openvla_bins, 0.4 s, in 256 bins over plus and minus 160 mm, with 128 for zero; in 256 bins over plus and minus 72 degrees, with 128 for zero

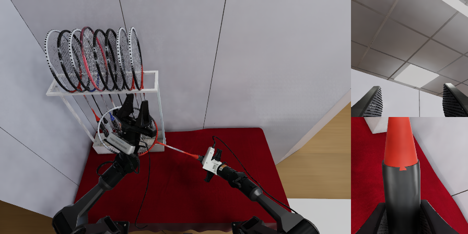R 143 217 943, -49 -16 86, 40 -91 6, 23. L -112 -45 539, 23 -89 -40, 83 40 -40, 49. Camera 1124, -2 -62 -78

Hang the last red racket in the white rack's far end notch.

113 51 107 147 123 149 0 137 131 122 129 130 130 127
